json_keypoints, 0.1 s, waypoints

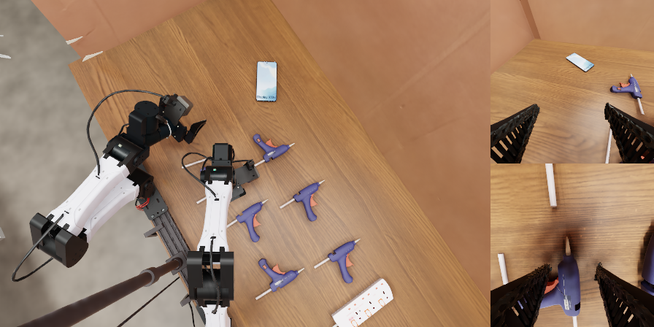R 257 119 24, 15 0 -99, -8 -100 -2, 61. L 259 346 168, 84 20 -51, 23 -97 0, 89. Camera 218 -18 999, 11 17 -98, 85 -52 1
{"right": {"points": [239.3, 118.6, 143.2, 260.1, 159.6, 25.2, 253.6, 78.6, 23.8]}, "left": {"points": [158.3, 322.4, 229.1, 271.4, 293.1, 168.0, 246.0, 399.3, 167.7]}}

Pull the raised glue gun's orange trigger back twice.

{"right": {"points": [248.8, 118.9, 170.0, 271.2, 164.1, 53.6, 264.8, 82.2, 49.6]}, "left": {"points": [158.6, 322.6, 229.8, 271.4, 292.9, 168.2, 245.9, 399.5, 167.6]}}
